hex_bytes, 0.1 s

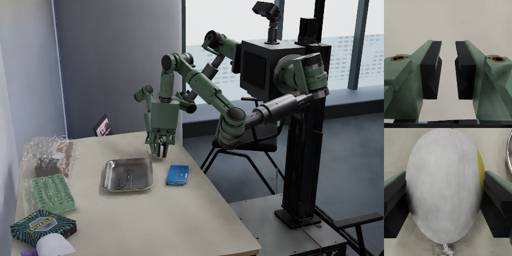R -159 825 1927, 19 77 -61, -79 -25 -56, 49. L -111 623 1448, -10 100 1, 99 9 13, 12. Camera 858, 0 34 94, 100 0 0

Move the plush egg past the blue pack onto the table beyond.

80080080080080080067C800800800800800800D10
